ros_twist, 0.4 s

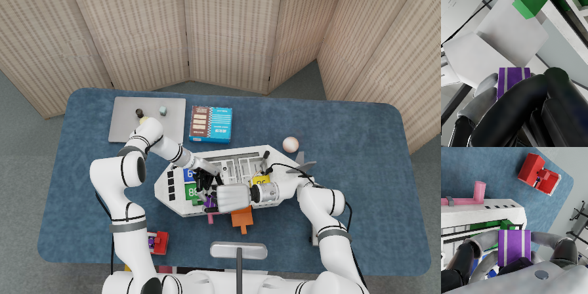R 265 79 215, -5 66 -75, -38 69 62, 37, tips 2 95 126, -7 128 147, -14 80 85, -30 80 74, -46 82 67. L 290 82 227, -92 -30 -25, 40 -67 -62, 36, tips 9 93 127, 27 125 146, 22 86 74, 40 82 70, 57 84 61. Camera -16 50 1337, 40 0 -92, 3 -100 1

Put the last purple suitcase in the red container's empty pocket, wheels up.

right_twist: {linear: {x: -0.001, y: -0.001, z: 0.002}, angular: {x: 0.00, y: 0.00, z: 0.00}}
right_gripper: {position: 0.058}
right_thumb: {thumb_x: -0.001, thumb_y: -0.009, thumb_z: 0.011}
right_index: {index_x: 0.001, index_y: 0.019, index_z: 0.003}
right_middle: {middle_x: 0.000, middle_y: 0.000, middle_z: 0.000}
right_ring: {ring_x: 0.000, ring_y: 0.000, ring_z: 0.000}
right_little: {little_x: 0.000, little_y: 0.000, little_z: 0.000}
left_twist: {linear: {x: 0.002, y: -0.002, z: 0.000}, angular: {x: 0.00, y: 0.00, z: 0.00}}
left_gripper: {position: 0.000}
left_thumb: {thumb_x: 0.000, thumb_y: 0.000, thumb_z: 0.000}
left_index: {index_x: 0.000, index_y: 0.000, index_z: 0.000}
left_middle: {middle_x: 0.000, middle_y: 0.000, middle_z: 0.000}
left_ring: {ring_x: 0.000, ring_y: 0.000, ring_z: 0.000}
left_little: {little_x: 0.000, little_y: 0.000, little_z: 0.000}
